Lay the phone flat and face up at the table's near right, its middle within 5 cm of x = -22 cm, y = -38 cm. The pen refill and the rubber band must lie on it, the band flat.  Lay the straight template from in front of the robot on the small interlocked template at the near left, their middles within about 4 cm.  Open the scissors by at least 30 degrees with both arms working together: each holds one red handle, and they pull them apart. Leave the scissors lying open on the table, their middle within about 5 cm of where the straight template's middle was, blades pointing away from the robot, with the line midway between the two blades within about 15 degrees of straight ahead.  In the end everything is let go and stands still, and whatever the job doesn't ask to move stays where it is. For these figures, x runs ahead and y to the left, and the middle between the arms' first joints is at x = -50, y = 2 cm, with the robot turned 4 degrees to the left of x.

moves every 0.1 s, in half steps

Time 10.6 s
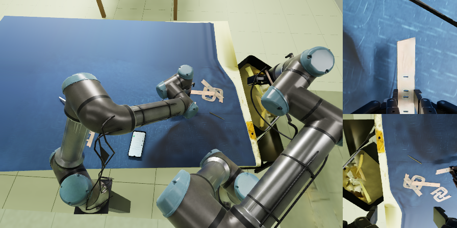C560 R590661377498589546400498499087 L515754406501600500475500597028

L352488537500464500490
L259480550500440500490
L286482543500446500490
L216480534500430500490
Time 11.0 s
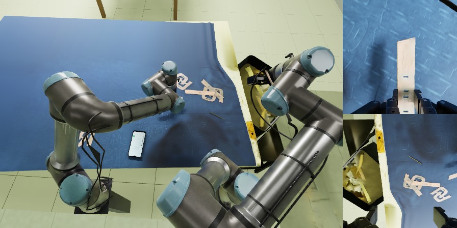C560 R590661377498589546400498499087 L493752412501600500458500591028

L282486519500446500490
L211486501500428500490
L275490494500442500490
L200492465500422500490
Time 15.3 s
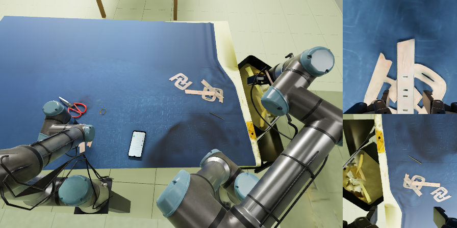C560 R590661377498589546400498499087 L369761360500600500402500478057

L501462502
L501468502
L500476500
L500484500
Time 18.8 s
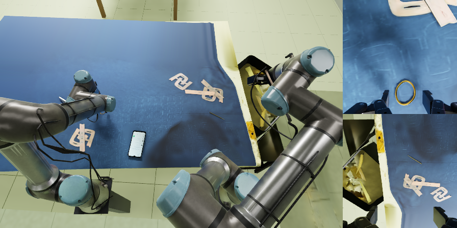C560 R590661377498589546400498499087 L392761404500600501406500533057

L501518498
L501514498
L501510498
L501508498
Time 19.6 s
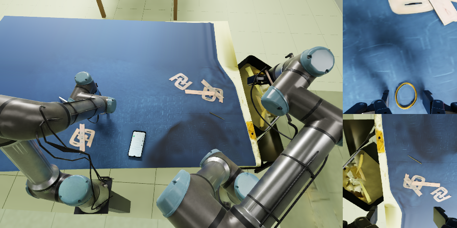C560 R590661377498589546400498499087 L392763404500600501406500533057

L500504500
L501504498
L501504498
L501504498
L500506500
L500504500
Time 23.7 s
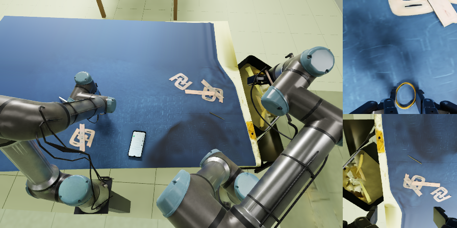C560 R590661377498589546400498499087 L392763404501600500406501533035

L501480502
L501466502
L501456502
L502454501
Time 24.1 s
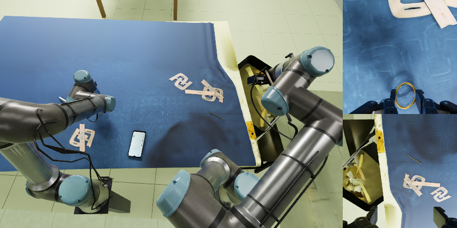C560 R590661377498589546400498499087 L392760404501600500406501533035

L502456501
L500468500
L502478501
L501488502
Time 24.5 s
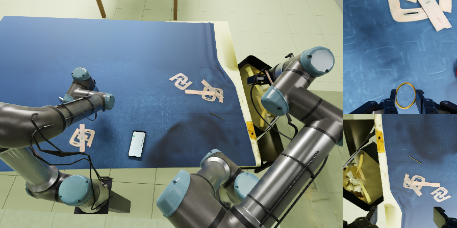C560 R590661377498589546400498499087 L392756404501600500406501533035

L501494502
L501496502
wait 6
L510500494
L540496482
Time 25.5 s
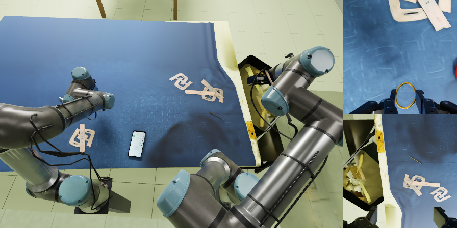C560 R590661377498589546400498499087 L392755404501600500406501533035

L584492461
L632490431
L673486397
L701486364499502502490
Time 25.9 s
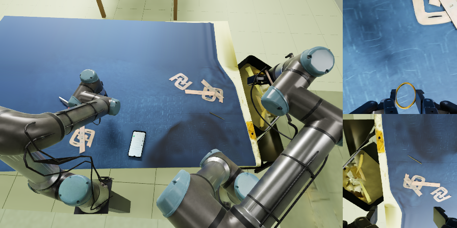C560 R590661377498589546400498499087 L407753397501600500406501533035

L712490329
L663494359
L652500339
L635504324
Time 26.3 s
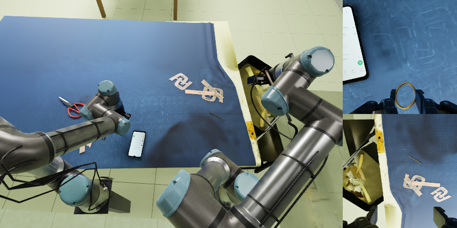C560 R590661377498589546400498499087 L429752379500600500406500534035

L628510305
L612516295
L590522301
L563524320
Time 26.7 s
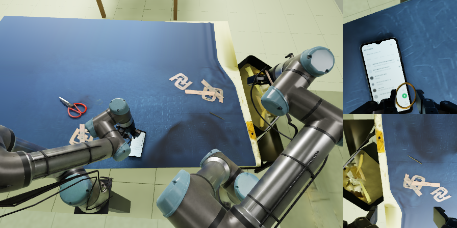C560 R590661377498589546400498499087 L444753355500600500406500534035

L542524352500502500490
L524520393
L511514430
L505510460
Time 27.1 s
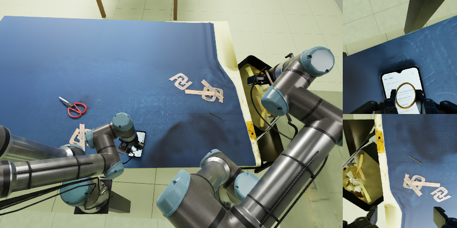C560 R590661377498589546400498499087 L448755341500600500406500535035

L502506480
L499504489
L499504496
L499502498
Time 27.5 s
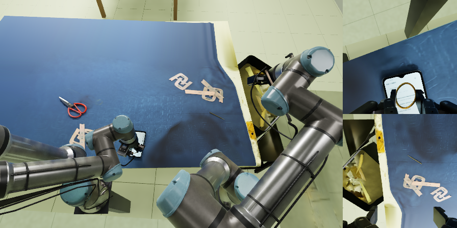C560 R590661377498589546400498499087 L449756339500600500406500535035

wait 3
L499508498
L501516496
L502520494
L502522494
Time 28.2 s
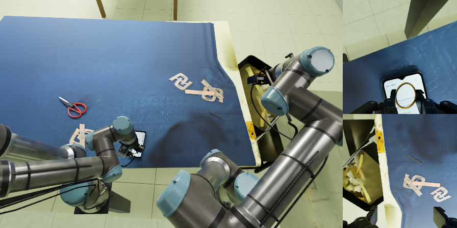C560 R590661377498589546400498499087 L448757338500600500406500535035

L501524496
L501520498
L501516498
L500510500500500500514
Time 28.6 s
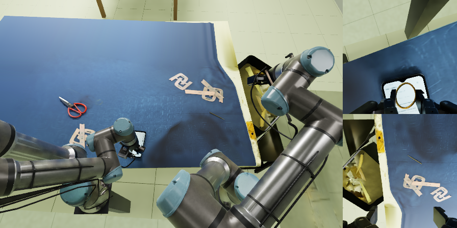C560 R590661377498589546400498499087 L449760338500600500406500535035

L500506500500500500514
L500502500500500500514
L500500500500500500514
L500488500500500500514
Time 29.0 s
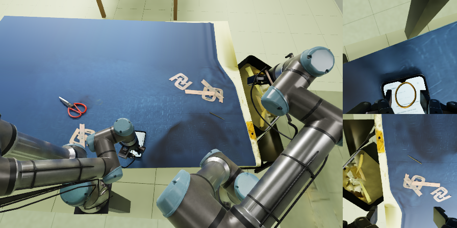C560 R590661377498589546400498499087 L449760338500600500406500535049

L500476500
L500464500500500500478
L502456501500500500478
L502464501500500500478
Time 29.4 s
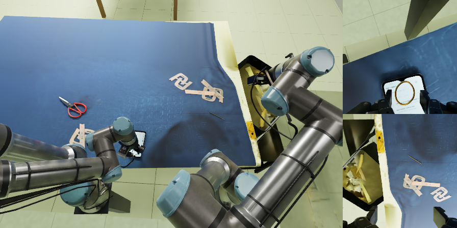C560 R590661377498589546400498499087 L448757338500600500406500535044

L502474501
L502484501501500498488
L502490501
L502494501
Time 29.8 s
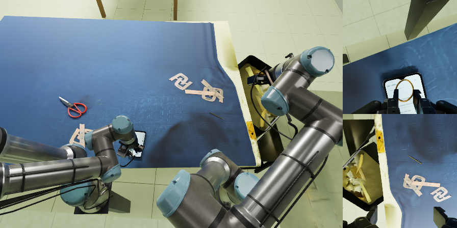C560 R590661377498589546400498499087 L448754338500600500406500535027

hold
hold
hold
hold
hold
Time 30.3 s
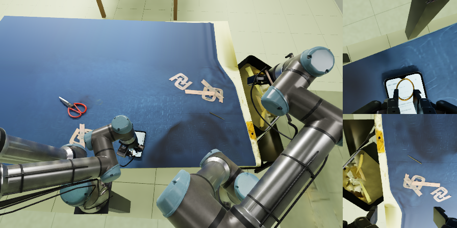C560 R590661377498589546400498499087 L449754338501600500406501535027

hold
hold
hold
hold
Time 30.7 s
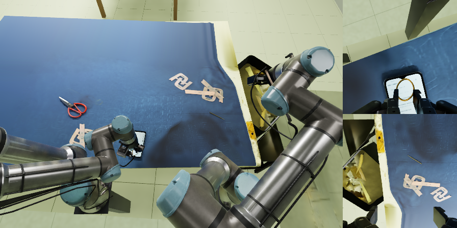C560 R590661377498589546400498499087 L449754338501600500406501535027

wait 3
L498498506499498502500
L495496519499492502500
L489492540500484500500
L479488567502472501500
L463486593502462501500
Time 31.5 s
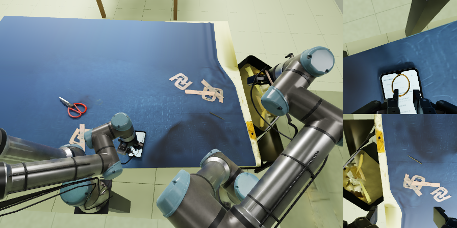C560 R590661377498589546400498499087 L447754341500600500405500531027

L445484620502450501500
L422482644500442500500
L395484664500432500500
L367486676501426498500
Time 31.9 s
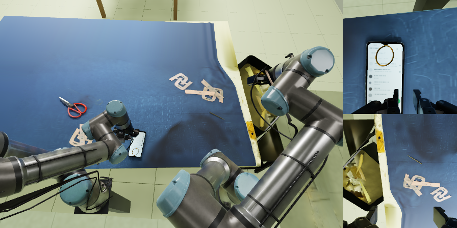C560 R590661377498589546400498499087 L438752358500600500400500506027

L334490684501422498500
L301494681501418498500
L337496637500436500500
L314502628500434500500
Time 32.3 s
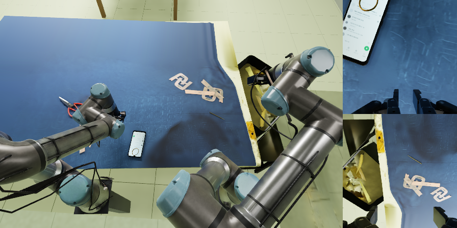C560 R590661377498589546400498499087 L418751379500600500403500475027

L290506617500434500500
L255510609502428501500
L300510583502444501500
L283512569502442501500
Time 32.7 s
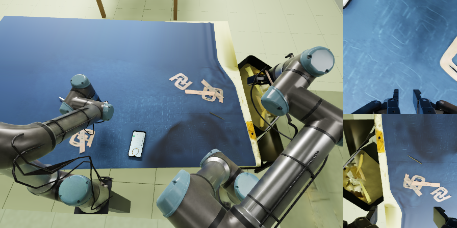C560 R590661377498589546400498499087 L393752391500600500414500450027

L275516553500444500500
L260518540500442500500
L258520525500442500500
L275522509500448500500
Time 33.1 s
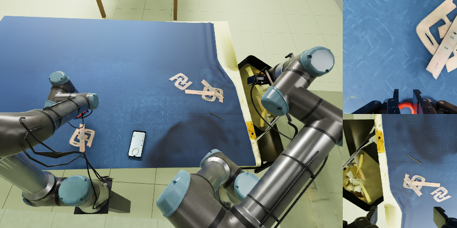C560 R590661377498589546400498499087 L365754397500600500428500431027

L311518499500456500500
L358514495500468500500
L408510495502480501500
L447506497502488501500
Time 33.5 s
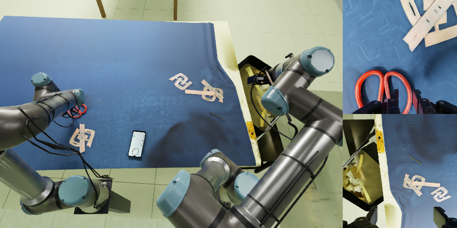C560 R590661377498589546400498499087 L347756396500600500439500421027

L473502501
L487500503
L495500503
L497498503
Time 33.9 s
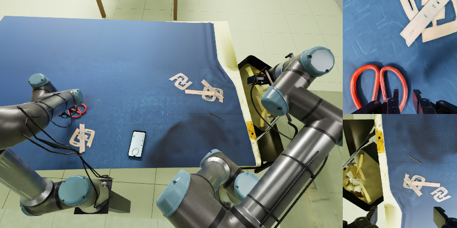C560 R590661377498589546400498499087 L344756396500600500441500420027

hold
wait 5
R498502501
R491506510497500503500
R479516521496500507500
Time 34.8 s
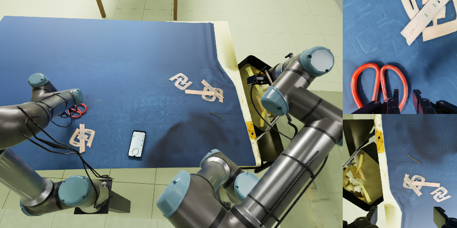C560 R589661378498589546400498499087 L344756396500600501441500419027

R465528536493500510500
R448538552490500514500
R428552565485500517500
R404568575482502518500
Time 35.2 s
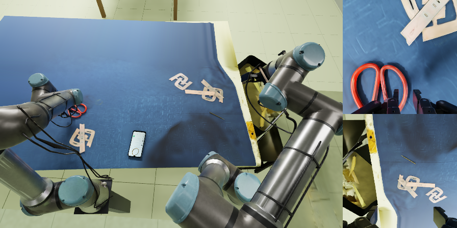C560 R584666383493590542400492499087 L344756396500600501441500419027

R379582584478502519500
R351598587474502518500
R320614586472504517500
R291628578468504516500
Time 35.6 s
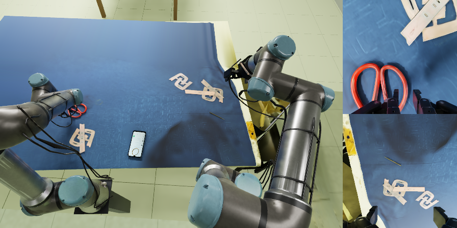C560 R567677394486593533401484502087 L344756396500600501441500419027

R330602556476504510500
R309614544475504507500
R287626527474504505500
R327602517479502502500
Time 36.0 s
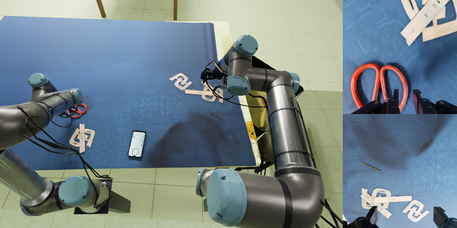C560 R544691400482596523402481505087 L344756396500600501441500419027

R298620501477504500500
R272636481476504497500
R315610479480504496500
R288630457479504494500
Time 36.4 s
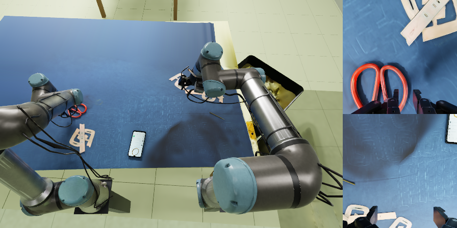C560 R522704399483597514402481508087 L344756396500600501441500419027

R272644431479504492500
R318616438483502493500
R300632412484504489500
R294642390485504487500
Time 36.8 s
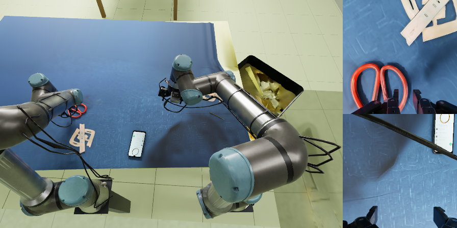C560 R495721391486599506402486511087 L344756396500600501441500419027

R337614406489504488500
R329626383491504487500
R334630366491504487500
R331640346494504486500
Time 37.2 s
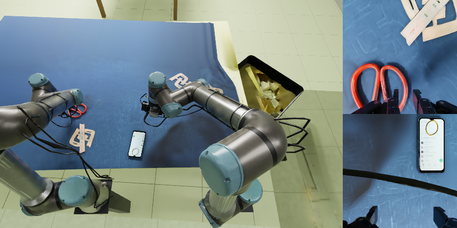C560 R474736378492600502401491513087 L344756396500600501441500419027

R371610374495502488500
R383608369497502489500
R399600374497502489500
R410594377499502489500
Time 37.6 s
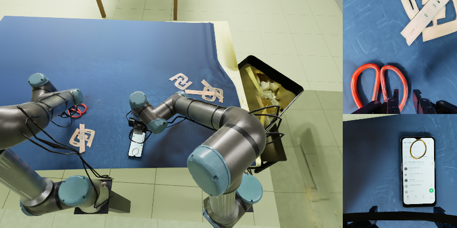C560 R460748363496600500401496514087 L344756396500600501441500419027

R423584389498502491500
R443564413500502494500
R464542442
R480524467
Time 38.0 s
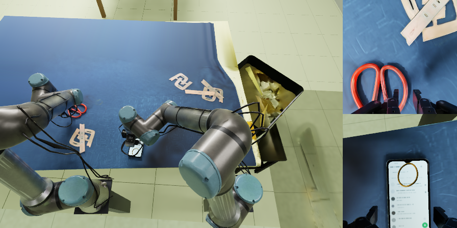C560 R452758351500600499401500515087 L344756396500600501441500419027

R490514483
R496508493
R499504496
hold
